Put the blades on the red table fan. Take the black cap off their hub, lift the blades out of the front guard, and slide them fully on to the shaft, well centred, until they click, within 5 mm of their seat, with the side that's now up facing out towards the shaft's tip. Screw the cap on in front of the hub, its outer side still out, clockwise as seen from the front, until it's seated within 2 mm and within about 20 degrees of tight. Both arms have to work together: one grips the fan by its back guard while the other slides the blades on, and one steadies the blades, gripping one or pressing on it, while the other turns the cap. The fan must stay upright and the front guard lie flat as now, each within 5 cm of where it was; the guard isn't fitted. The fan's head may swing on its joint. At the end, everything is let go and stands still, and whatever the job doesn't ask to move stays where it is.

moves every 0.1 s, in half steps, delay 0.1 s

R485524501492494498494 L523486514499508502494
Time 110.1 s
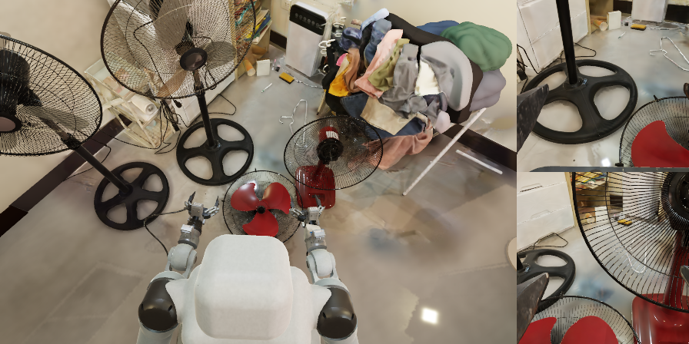C564 R551775359487522597599501513101e576755196 L447778358516525596598503483101e416755199

R472546503485490493494 L546470525501516504494
R465556505482488492500 L559454534503520503500
R476536503487492494500 L539470523502514501500
R476536503489490494494 L539470523504514501494e473516544
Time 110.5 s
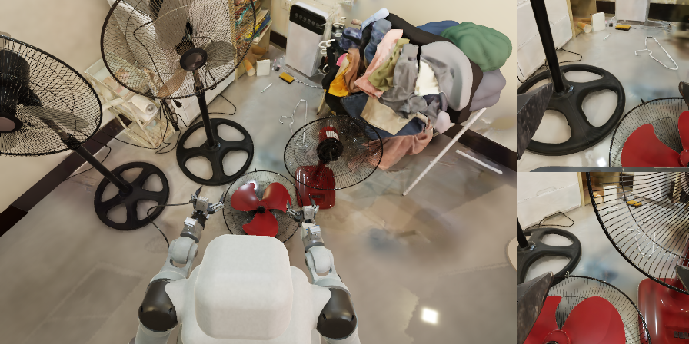C564 R546783359483532593598498519096e578756200 L455773362525525593596505473096e412759207

R468550502483488493494 L550468527501516504494e468520559
R465558505482488492500 L559460534501520504500
R475534505489492496500 L541468522504514501500
R478536503489490496494e523508533 L537470522503512503495
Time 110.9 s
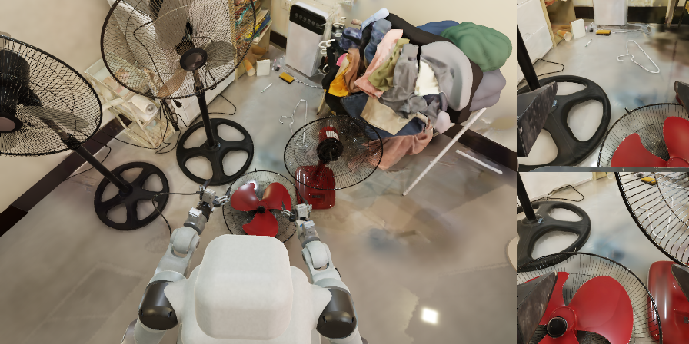C564 R540792360478543588596496526090e581759206 L464767367535526590592507462090e407763218

R470550503483488493495e530510545 L551472525499518504495
R465558505482488490500 L557458533503520503500
R473536504489492494500 L536472524503512503500
R476538503489490496494 L537474522501512503494e470500566
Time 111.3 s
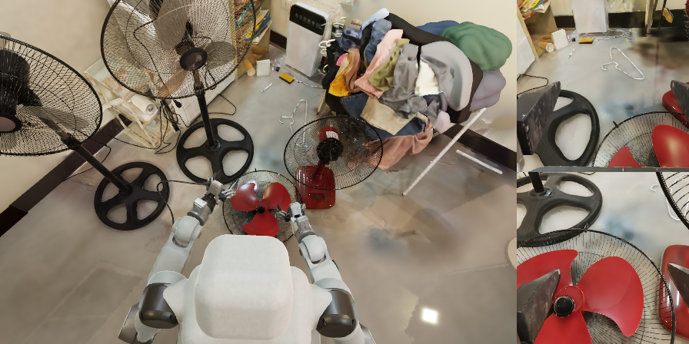C564 R534801360474553581594495534086e585761214 L473761373544526586588510453086e404766231

R470552503483488493494e523510552 L550470527499518502494e464498585
R467558504482488492495e523512564 L554462534503520505495
R476536503487492494500 L537476522501512503500
R478538503487492494494 L535476522501512503494
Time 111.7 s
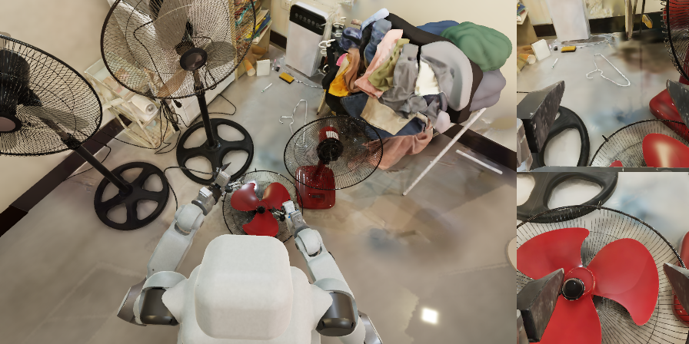C564 R529811361471563572591495541080e589763225 L482755378553526581581512443080e400766246

R469550505483488493495 L550470527501518504494e476486587
R469558505482486490500 L554460534503520505500e473478605
R482538505490490491500 L532476523501512504500
R478540503490490493494 L535478522499512502494
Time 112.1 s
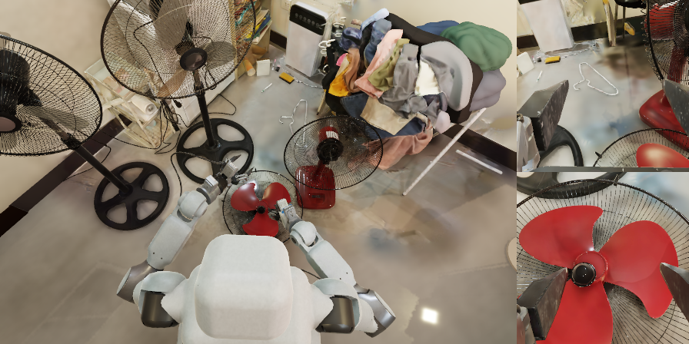C564 R523820361469571563588496548075e601759243 L491749383561527574574514434074e397764262

R470552501483488493494e538466609 L550472527501516504494
R473556506482486490500e533460626 L556462535503518505500e485462600
R487536508490490491500 L537474522501514503500e475460570
R483538507490492493494 L529476526501512504494
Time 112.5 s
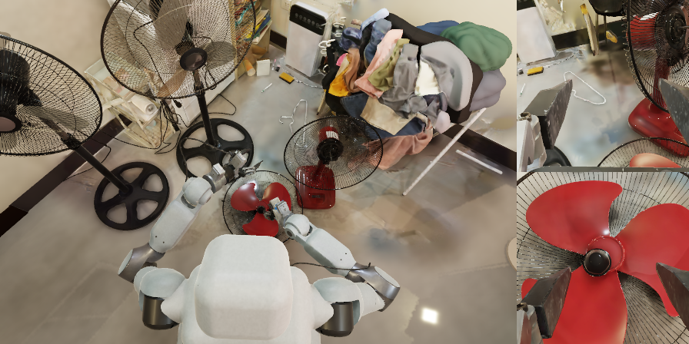C564 R517829361467579552583498555070e606754262 L500744387568529567566515426069e396759277

R472552502483490493494 L548474528499516504495
R468558507482486490500e489466612 L556462535501518503500e503452589
R486538510490490491500e494470584 L534478524501512503500e489454561
R492540518496496492500 L532478525503512505494
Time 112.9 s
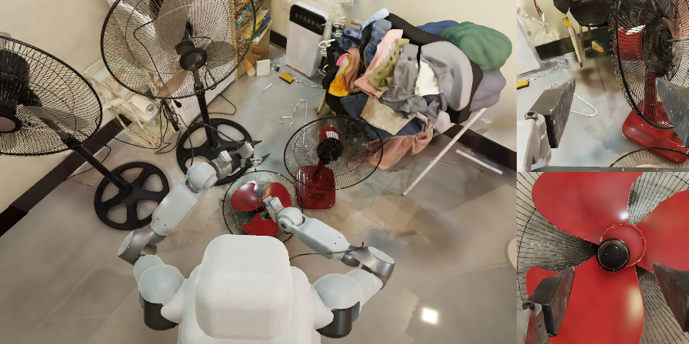C564 R511838361468585541579501561064e604750278 L509738392575530559557516420064e396752292

R484554518495498496500 L546474527501516504494
R477564520494496498500e463502549 L554462534501518504495
R490544518e481488546 L534476526501512504500e501448555
R503518509 L533476528501512503494e499440554
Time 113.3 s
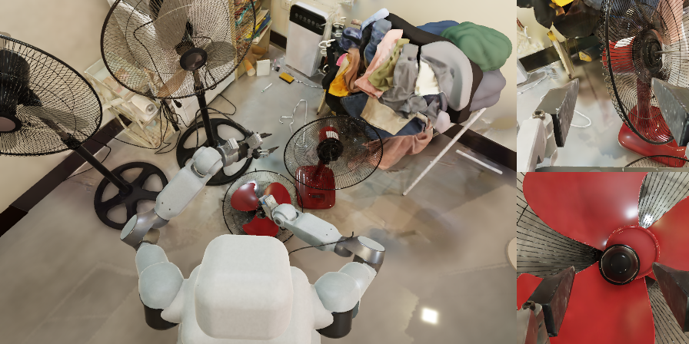C564 R507848365468587537577501563064e600750287 L518732397580532550547518414058e399744305

R503504503 L542474532501516504494
Re505478525 L552466536501518504500
Re505472531 L533476528501510504500
R505500504 L531478527501510504494e516444543
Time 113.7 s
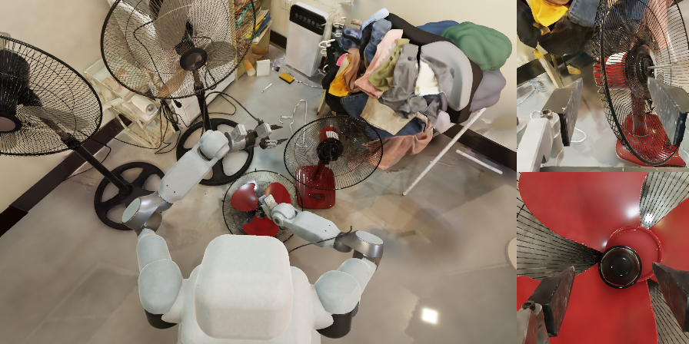C564 R507849365468587537577501563064e599747291 L527726402585533541537520409052e403733316

R504502499 L546474527501516504494e527430553
L552464536503518505500
Re504468533 L531478527499510502500
Re504464539 L530480531499510504494
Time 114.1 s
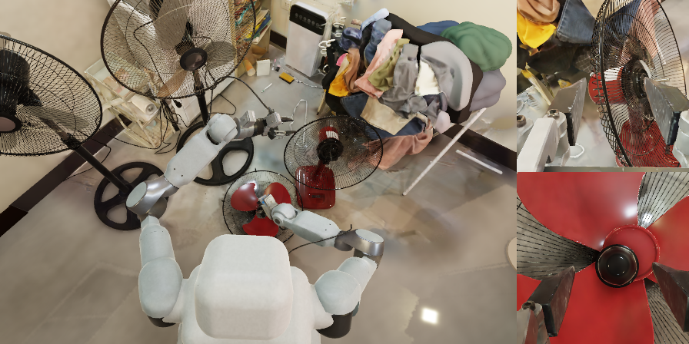C564 R507849365468587537577501563064e599746292 L536720407588535532526521406047e409721326

R504498506 L545476531501516504494e552438542
L552466536501516503500
L528480530501508504500
Re501472530 L524500523
